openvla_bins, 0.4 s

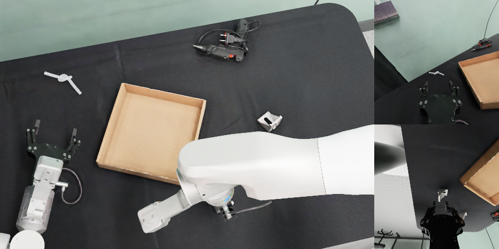R 74 155 904, 16 31 94, -37 -86 35, 31. L -281 15 965, 7 -87 49, 93 24 27, 70. Camera 976, 0 -38 -92

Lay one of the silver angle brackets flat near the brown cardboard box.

129 134 146 128 128 128 111 128 128 128 128 128 128 255
